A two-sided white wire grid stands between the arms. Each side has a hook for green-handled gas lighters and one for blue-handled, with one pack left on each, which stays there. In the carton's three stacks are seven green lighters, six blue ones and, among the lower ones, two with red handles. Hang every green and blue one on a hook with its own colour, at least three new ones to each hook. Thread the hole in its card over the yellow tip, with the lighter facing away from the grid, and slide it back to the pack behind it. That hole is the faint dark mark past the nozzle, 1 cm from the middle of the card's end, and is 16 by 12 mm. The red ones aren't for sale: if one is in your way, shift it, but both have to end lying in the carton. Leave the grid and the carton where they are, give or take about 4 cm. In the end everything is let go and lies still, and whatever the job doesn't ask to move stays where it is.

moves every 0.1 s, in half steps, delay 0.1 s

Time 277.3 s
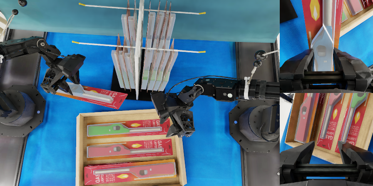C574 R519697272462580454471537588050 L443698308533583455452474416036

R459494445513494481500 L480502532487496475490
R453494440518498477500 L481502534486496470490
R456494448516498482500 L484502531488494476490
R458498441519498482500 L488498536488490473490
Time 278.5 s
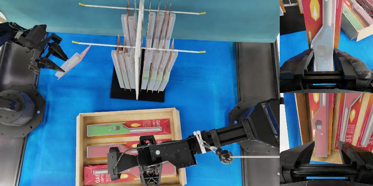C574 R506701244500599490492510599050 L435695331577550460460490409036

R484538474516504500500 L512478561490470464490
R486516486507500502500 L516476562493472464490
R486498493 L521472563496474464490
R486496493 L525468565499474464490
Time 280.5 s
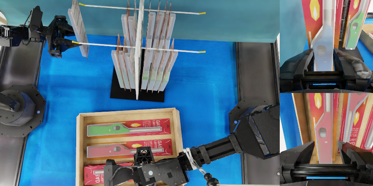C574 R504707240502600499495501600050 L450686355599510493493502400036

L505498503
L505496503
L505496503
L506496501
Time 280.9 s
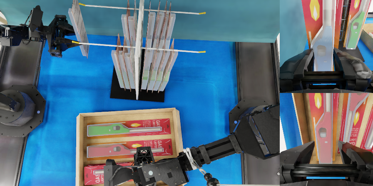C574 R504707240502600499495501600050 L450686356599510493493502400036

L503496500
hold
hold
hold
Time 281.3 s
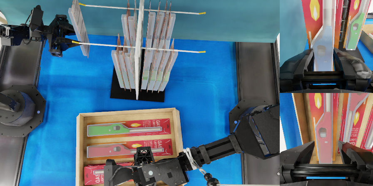C574 R504707240502600499495501600050 L451685356599509493492502400036

hold
R499522496500498500500 L504504499497498500490
R498546491500496500500 L508504501
R499560493 L512506498
R506560498 L509508498500500503490
R508552501 L507506499
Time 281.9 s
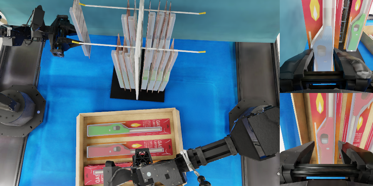C574 R503713239501600498494502600050 L452685356599508493493501400036

R507538502 L508510501499500506490
R507530502 L511510501
R510522502 L516510500501500507490
R510516502 L516512500
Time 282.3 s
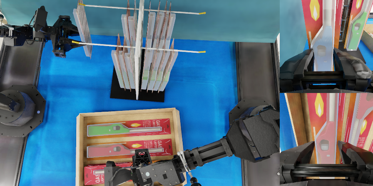C574 R503718239500600498494502600050 L454687356599511493493501400036

R510510502 L510508499
R510510502 L510504499
R510510502 L513504500
R507508502 L517504499
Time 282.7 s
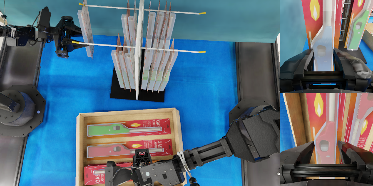C574 R503719239501600499493501600050 L456688356599512493493501400036

R504504499 L516502500
L508502501
hold
hold
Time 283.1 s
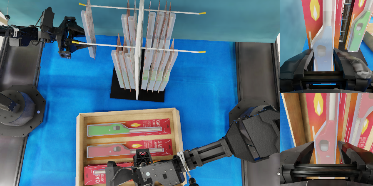C574 R504719239502600499493501600050 L458688355599512493493501400036

hold
hold
R501500502500500500460 L530502498
R500500500500500500460 L559502495502502499490
R500500500500500500464 L556502492
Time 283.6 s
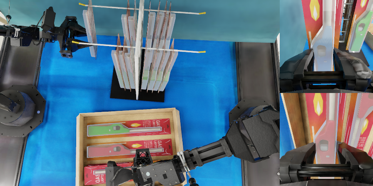C574 R504719239502600499493501600036 L463688355599512493493501400036

R501502502500500500465 L562500493501502494490
R500500500500500500465 L567500499501498492490
R502500499500500500465 L553500498501500492490
R500482500 L557500494501500492490
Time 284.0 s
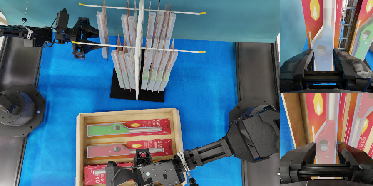C574 R504719239502600499493501600036 L472689354599509492492501400036

R500464500 L566500497499498490490
R499456514 L576498497500500487490
R492444528 L576500491500502487490
R486450551498504507490 L551498496501500492490
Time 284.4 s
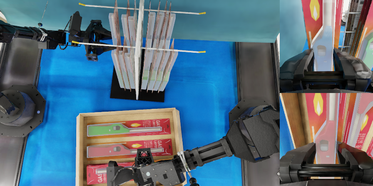C574 R506717240505600500491500600036 L486690353600502492492501400036

R481460574498506507490 L530496498
R482472588498508504490 L511494501
R484476589499506506490 L504494502
R488494573498504507490 L501494502503500497515
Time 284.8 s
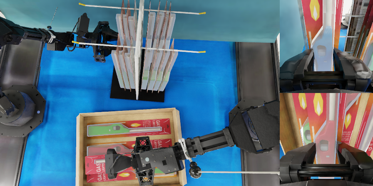C574 R504715252505600499493501600036 L489690353600500492492500400036

R489510561498502507490 L501494502503500497515
R490526537499502506490 L481494503502500499513
R491534521 L464496501
R492528509 L460496502
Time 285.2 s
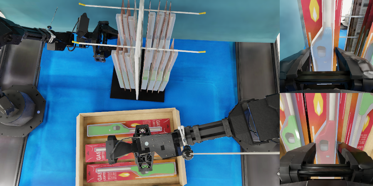C574 R504719259503600499493501600036 L488690353600500492492501400050

R495520507 L460494505
R495510507 L462492501
R495506507 L466490500
R495506507 L469492497
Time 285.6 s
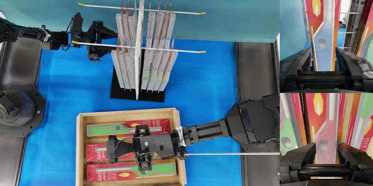C574 R504722259502600499494501600036 L483690354600500492492501400050

R495504507 L472492497
R496504508 L475492498
R495502507 L474492501
R495502507 L475492498
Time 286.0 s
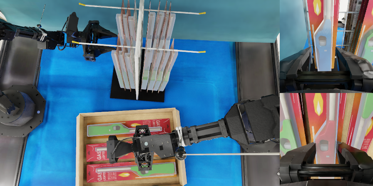C574 R504723259502600499494501600036 L479690354600500492492501400050

R495502507 L479492497
R495502507 L485492497
R496500508 L490494498
R495498507 L492492496
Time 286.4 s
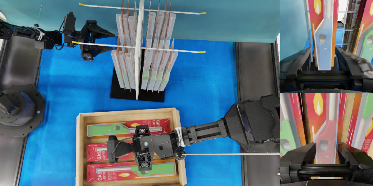C574 R504724259502600499494501600036 L477690354600500492492501400050

R495498507 L492492496
R495498507 L492492496
R495498507 L493496498
R495498507 L494498499
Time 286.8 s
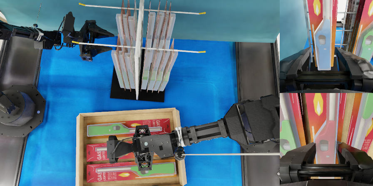C574 R504724259502600499494501600036 L477689354600500492492501400050

R497498505
hold
hold
hold
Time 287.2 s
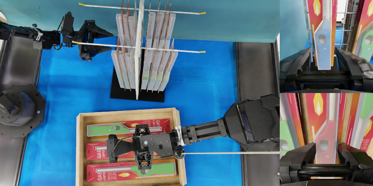C574 R503724260502600499494501600036 L476689354600500492492501400050

hold
R499498498498500501515
R499498498498500501515
R499498498500500500513
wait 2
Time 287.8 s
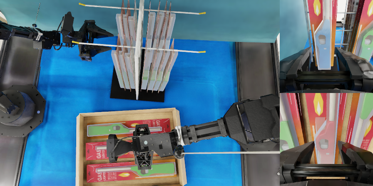C574 R503724260502600499494501600049 L476689354600500492492501400050

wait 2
R500464500
R500428500
R497392497
R495368491
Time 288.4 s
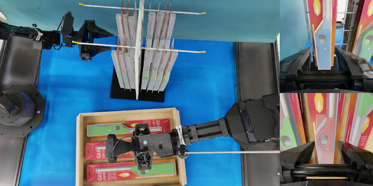C574 R504716260504600499494501600049 L476689354600500492492501400050

R498380460
R502398428
R505448410
R507486408
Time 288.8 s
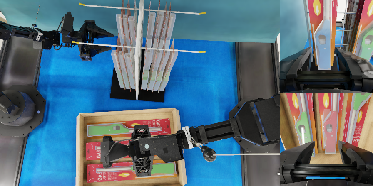C574 R503701254504600499496501600049 L476689354600500492492501400050

R505510425
R503516451
R501524470
R502530480
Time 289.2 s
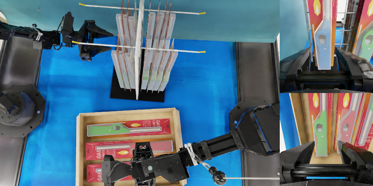C574 R504702243502600499494501600049 L476689354600500492492501400050

R503534485
R507534486
R508530488
R508528488
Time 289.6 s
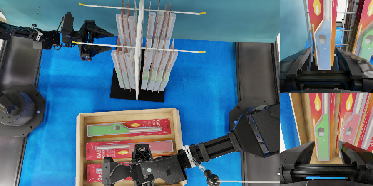C574 R503706242501600499494501600049 L476689354600500492492501400050

R508526488
R511526488
R510526487
R509520489
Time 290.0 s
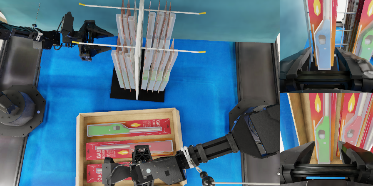C574 R503709241501600499494501600049 L476689354600500492492501400050

R511516491
R509512492
R509510492
R509508492
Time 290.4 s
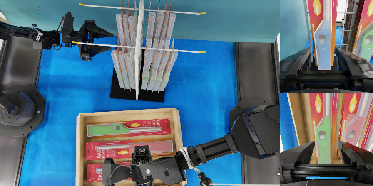C574 R503710241501600499494501600049 L476689354600500492492501400050

R509508492
R508506494
R506504495
hold
hold
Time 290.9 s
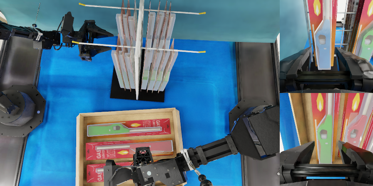C574 R504711240502600499494501600049 L476689354600500492492501400050

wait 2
R503522500498502501500
R504538499
R506540498
R504536499
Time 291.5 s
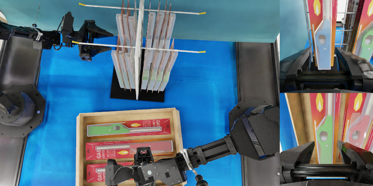C574 R504715240502600499495501600049 L476689354600500492492501400050

R503530500
R500528500
R502522499
R500518500
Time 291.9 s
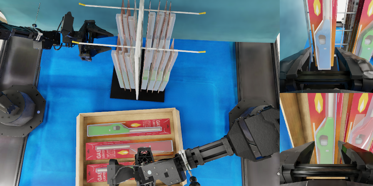C574 R505720240502600499495501600049 L476689354600500492492501400050

R503518500
R501512502
R501512502
R500514500
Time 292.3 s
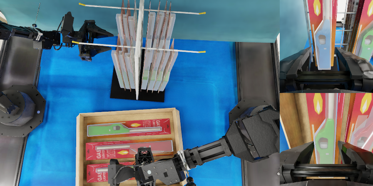C574 R505723240502600499495501600049 L476689354600500492492501400050

R500512500
R500506500
hold
hold
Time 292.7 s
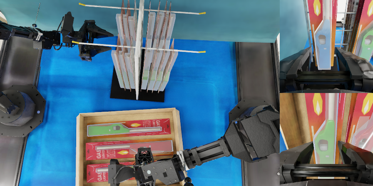C574 R505724240502600499495501600049 L476689354600500492492501400050

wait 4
R500500500500500500460
R500500500500500500460
R500498500498500501464
R500500500500500500465
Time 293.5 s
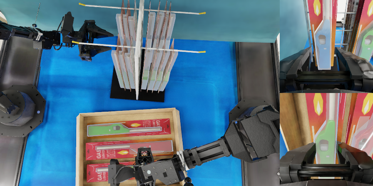C574 R505724240502600499495501600035 L476689354600500492492501400050

R501500502500500500465
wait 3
R500470500
R500440500
R501416507496498501490 L502500483501508507500
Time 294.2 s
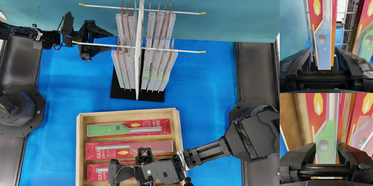C574 R507724240504600500495501600035 L476689354600500492492501400050

R495392509490498506490 L502502465499514514500
R492400512488498507490 L500502463499514514500
R497416537479496510490 L499504452498518520500
R505428559471494512490 L497508443499522524500
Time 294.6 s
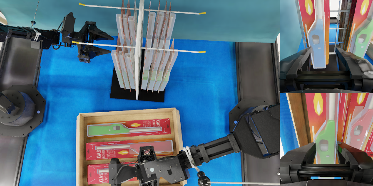C574 R508712240505600494492506600035 L476689349599507486486501401050

R506442557475496511490 L497506450500520521500
R514454561473498512490 L496508449501518523500
R527460561470496514490 L494510443501520526500
R525462555473496515490 L495508447501518523500
